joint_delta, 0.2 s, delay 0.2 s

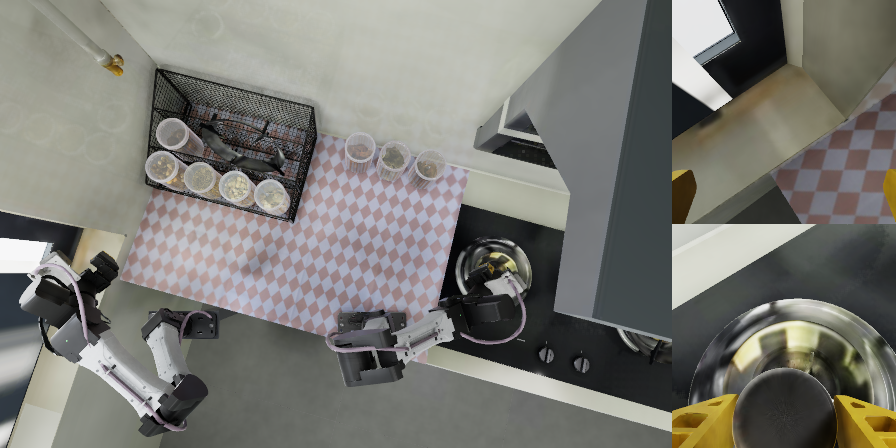R joints -75 71 34 -2 -15 -11, 133 -604 99, 45 -65 -61, -83 -55 -2, 47. L joints 47 42 51 -55 2 8, 157 441 203, 50 49 -71, 64 -76 -7, 94. Camera 149 -195 1113, 13 2 -99, -1 -100 -2

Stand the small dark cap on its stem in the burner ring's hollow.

R487508473547492488485
